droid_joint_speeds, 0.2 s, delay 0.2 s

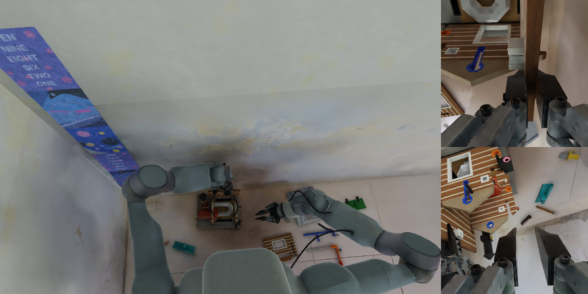R joints -24 16 -46 109 -139 12 40, 295 -140 269, 0 71 -70, -97 18 18, 19. L joints -24 -79 103 -78 113 -27 -21, 445 -45 183, -1 -26 -97, 100 -6 0, 8. Camera 64 36 1572, 41 -3 -91, -8 -100 -1

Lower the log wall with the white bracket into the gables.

[0.00, 0.00, 0.00, 0.00, 0.00, 0.00, 0.00, 0.82, 0.06, 0.05, -0.11, 0.00, 0.12, -0.07, -0.04, 1.00]
